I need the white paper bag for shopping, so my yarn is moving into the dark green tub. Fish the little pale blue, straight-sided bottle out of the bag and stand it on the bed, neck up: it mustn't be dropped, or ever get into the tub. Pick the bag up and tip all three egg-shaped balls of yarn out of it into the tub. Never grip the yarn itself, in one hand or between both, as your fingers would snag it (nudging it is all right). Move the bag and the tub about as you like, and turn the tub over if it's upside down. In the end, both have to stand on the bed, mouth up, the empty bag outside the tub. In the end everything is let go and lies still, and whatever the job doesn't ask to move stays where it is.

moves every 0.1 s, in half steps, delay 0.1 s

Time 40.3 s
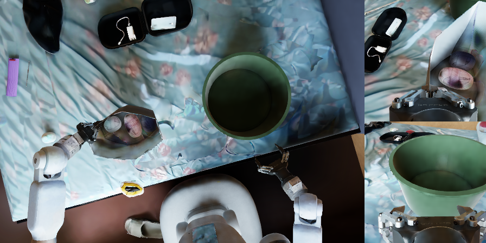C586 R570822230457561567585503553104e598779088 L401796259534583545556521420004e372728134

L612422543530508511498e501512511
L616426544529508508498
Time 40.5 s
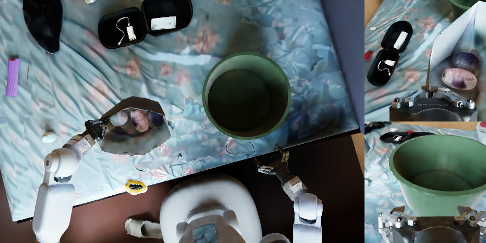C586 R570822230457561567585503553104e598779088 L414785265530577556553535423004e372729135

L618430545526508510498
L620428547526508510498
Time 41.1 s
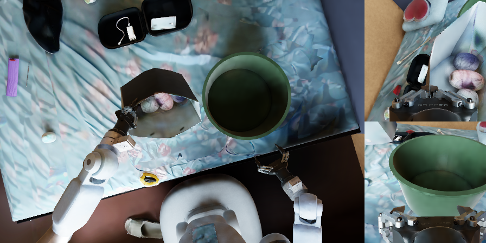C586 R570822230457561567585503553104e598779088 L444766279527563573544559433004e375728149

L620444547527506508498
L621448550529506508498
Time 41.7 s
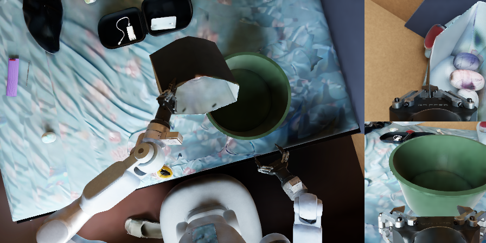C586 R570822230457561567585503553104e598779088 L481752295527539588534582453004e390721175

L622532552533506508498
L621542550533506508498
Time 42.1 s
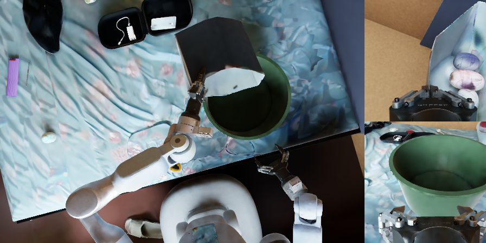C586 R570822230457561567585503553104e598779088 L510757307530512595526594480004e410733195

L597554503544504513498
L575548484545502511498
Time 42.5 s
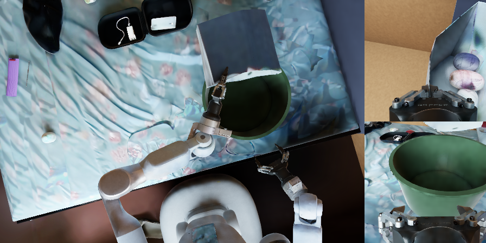C586 R570822230457561567585503553104e598779088 L526764306532485593519598509004e425746202

L525528436543500508498
L519524428543500508498
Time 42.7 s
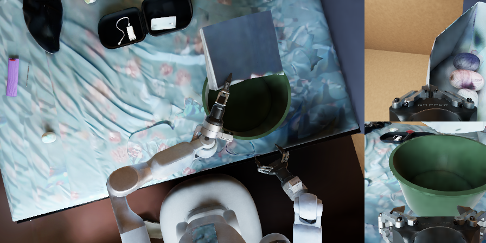C586 R570822230457561567585503553104e598779088 L530766299533467588516594530004e430755201

L515520427541500508498e519578478
L514520431539500509498e516580473
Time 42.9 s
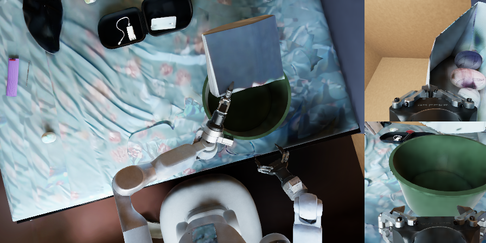C586 R570822230457561567585503553104e598779088 L531767293534457583513590541004e431760200

L506518452526498503498
L505514470516498503498
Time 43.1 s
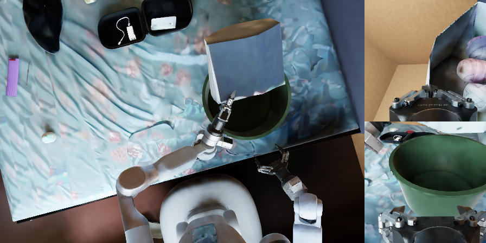C586 R570822230457561567585503553104e598779088 L532769286536446576511584554004e433769197

L505504483508500500498
L499504498e498526485
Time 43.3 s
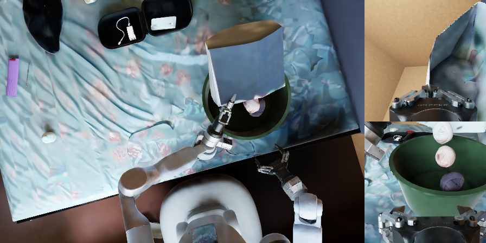C586 R570822230457561567585503553104e598779088 L533769284536443574511581557004e433772195

Le498516491
hold
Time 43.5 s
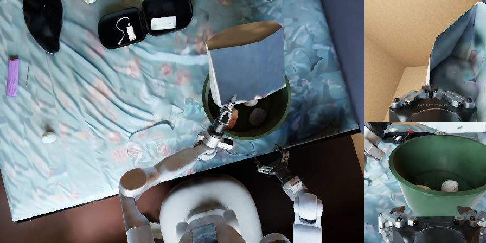C586 R570822230457561567585503553104e598779088 L533769284536443574511581557004e433773195

hold
hold
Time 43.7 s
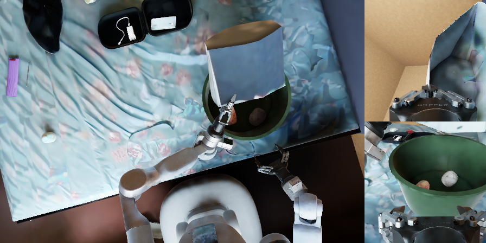C586 R570822230457561567585503553104e598779088 L532769284536443574511581557004e433774194

hold
hold
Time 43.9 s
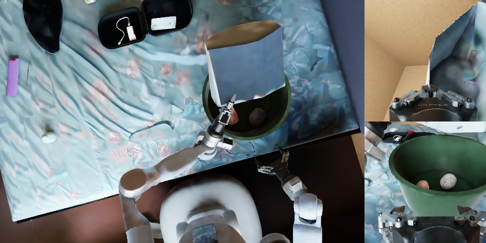C586 R570822230457561567585503553104e598779088 L532769284536443574511581557004e433774194

hold
hold
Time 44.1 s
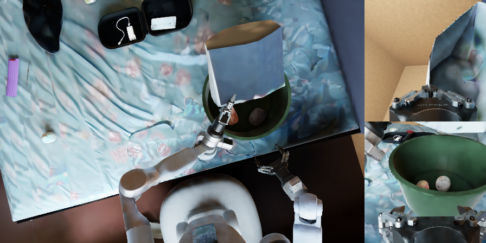C586 R570822230457561567585503553104e598779088 L532769284536443574511581557004e433774194

hold
hold
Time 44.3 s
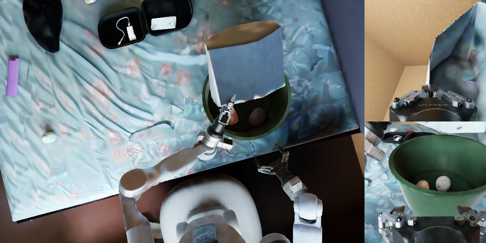C586 R570822230457561567585503553104e598779088 L532769284536443574511581557004e433774194

hold
L498496520490500499498e490506493
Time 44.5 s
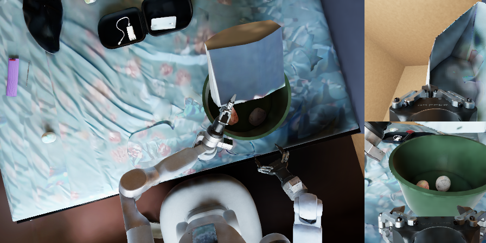C586 R570822230457561567585503553104e598779088 L532769284536443574511581557004e433774194

L495494540478500498498e481498494
L482486576455498491498
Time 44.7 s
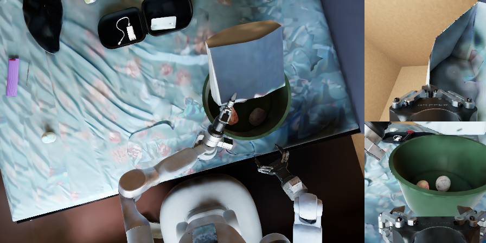C586 R570822230457561567585503553104e598779088 L532770287536448577511585552004e432774194

L481478601439500488498
L467454591437500486498
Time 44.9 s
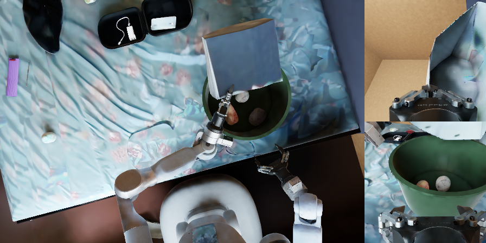C586 R570822230457561567585503553104e598779088 L530772296534464587513593533004e429770195

L451448577437500486498e446426507
L432444541446498486498e432434491
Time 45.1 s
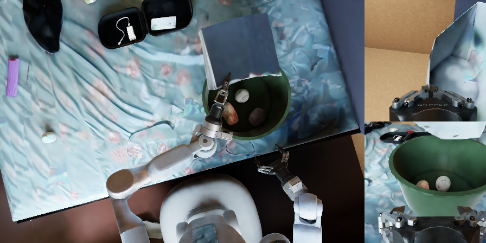C586 R570822230457561567585503553104e598779088 L526769305532486593517598509004e424762196

L415440513454496487498
L403442482458496488498
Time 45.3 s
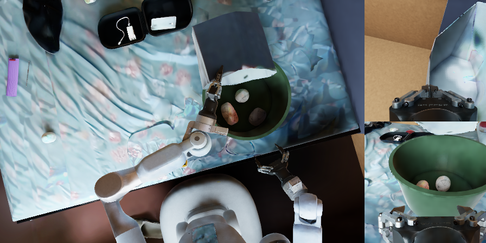C586 R570822230457561567585503553104e598779088 L518766309531504595522597489004e417754195

L389434466461494491498
L379436450468496497498
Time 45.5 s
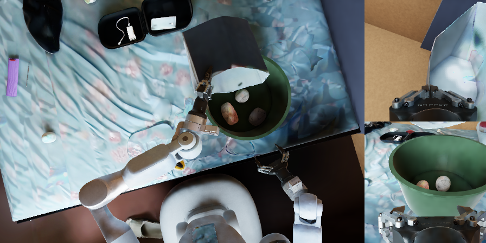C586 R570822230457561567585503553104e598779088 L504760305529522593528591469004e405737190

L375448443469496493498
L374476440465494490498
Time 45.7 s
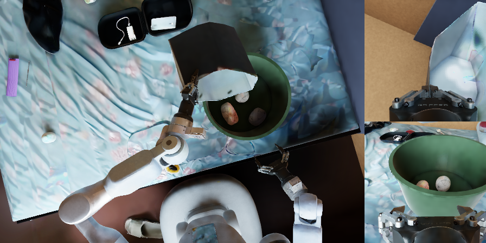C586 R570822230457561567585503553104e598779088 L490756300528534590531586458004e396727182

L374484440467494491498e428436398
L374506440469494491498e436450396
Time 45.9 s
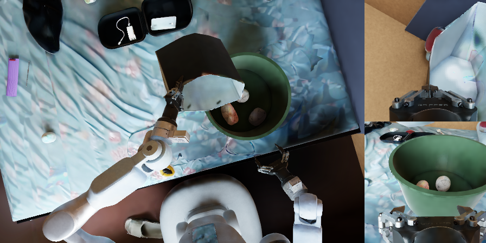C586 R570822230457561567585503553104e598779088 L481755295528542587534580451004e389722175

L373522442471494494498
L379546444471496492498
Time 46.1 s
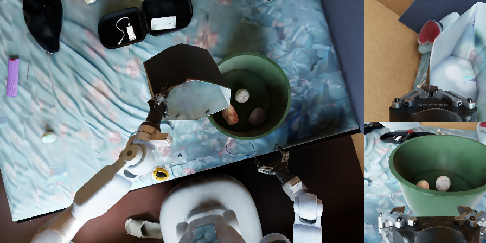C586 R570822230457561567585503553104e598779088 L468757289527550582537573443004e383718164

L380554446474494490498
L378566446471494492498
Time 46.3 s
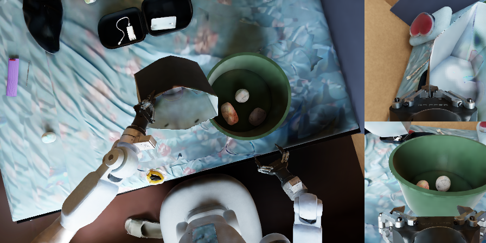C586 R570822230457561567585503553104e598779088 L456762282528558576540565436004e379718154

L382566449473494492498
L379566450474492490498
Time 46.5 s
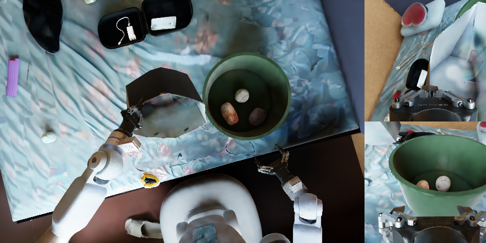C586 R570822230457561567585503553104e598779088 L444769277529565570543557430004e376719146

L382570449472494490498
L381572451472494490498
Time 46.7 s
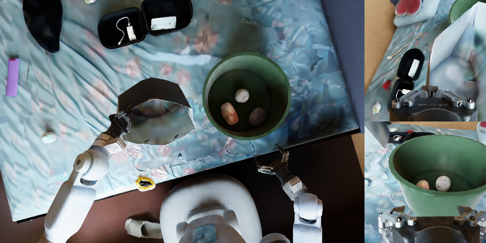C586 R570822230457561567585503553104e598779088 L432776271530571564546548425004e374720140

L380574453472492490498
L380578453470490489498
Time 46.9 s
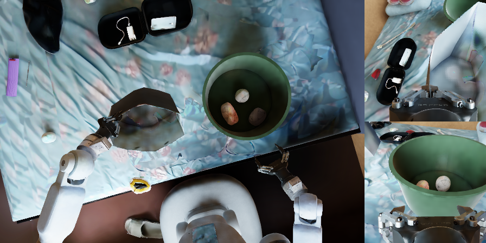C586 R570822230457561567585503553104e598779088 L418785264533577555550536421004e373722135

L383584451470492489498
L384586454470492489498e499528504
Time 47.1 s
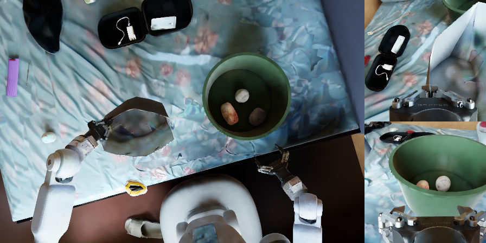C586 R570822230457561567585503553104e598779088 L410791261534580549552527419004e372723134

L384590454468490487498e501532519
L392588456469490485498
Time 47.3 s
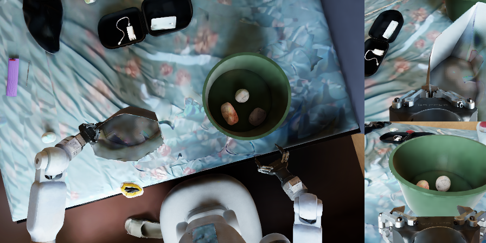C586 R570822230457561567585503553104e598779088 L395802254537585538555513418004e372726135

L393586459468492487498
L419582470476494491498
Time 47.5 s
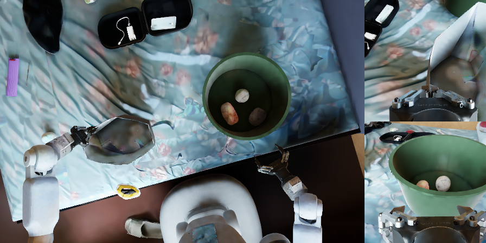C586 R570822230457561567585503553104e598779088 L388808251540586532557504418004e373727138

L442580479485494496498
L475570486492496498498e506532523
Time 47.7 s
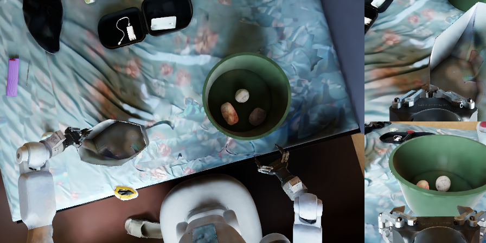C586 R570822230457561567585503553104e598779088 L379818248542587525558495419004e374730143

L492560493e504532514
L502538501
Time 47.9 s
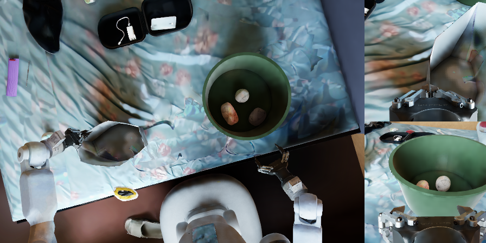C586 R570822230457561567585503553104e598779088 L378823247542587525559494420004e374732145

L504522501
L503508503501500498538
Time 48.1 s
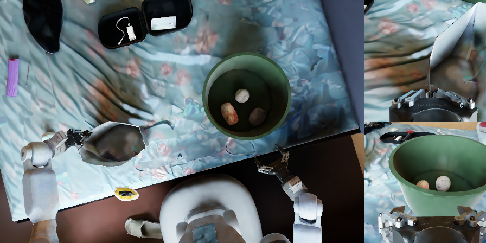C586 R570822230457561567585503553104e598779088 L378827247542587524559494420004e374734145

L503504503501500498538
L504500501498500499529
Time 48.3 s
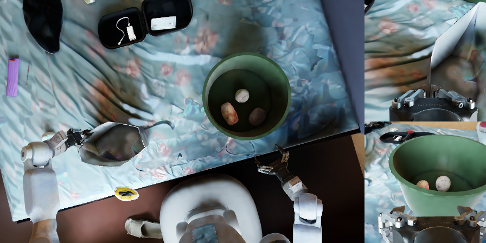C586 R570822230457561567585503553104e598779088 L377828247542587525559494420030e374734146

L504498501498500499510
L506498502
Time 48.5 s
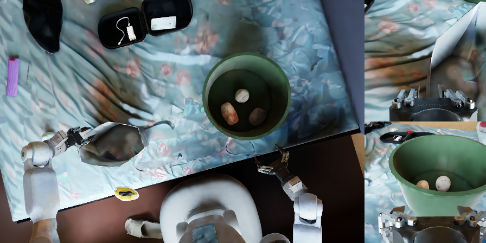C586 R570822230457561567585503553104e598779088 L377828247542587524560494420039e375734146

hold
hold
